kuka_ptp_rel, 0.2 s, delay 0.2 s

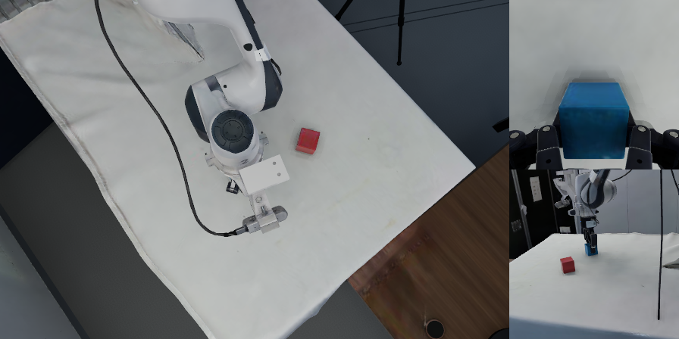R joints -18 32 3 -119 -3 151 -50, 563 -158 25, 0 0 -100, 58 -81 0, 51. Camera 724 -242 934, -15 12 -98, 63 78 0

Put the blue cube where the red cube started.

PTP_REL {A1 -1.76, A2 -1.47, A3 -0.02, A4 0.62, A5 0.29, A6 -2.04, A7 -2.01}
GRIP(10.7)
